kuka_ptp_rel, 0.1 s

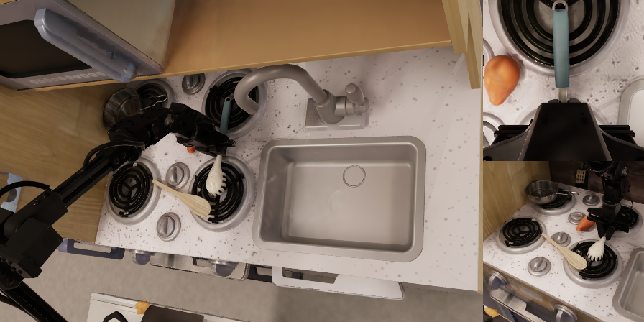R joints -10 28 11 3 48 -10, 352 -60 100, 2 0 -100, -4 -100 0, 10. Camera 139 -503 767, 24 49 -84, 11 -87 -48

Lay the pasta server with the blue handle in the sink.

PTP_REL {A1 -0.05, A2 -0.04, A3 -0.43, A4 -0.03, A5 0.39, A6 -0.24}
GRIP(0.0)
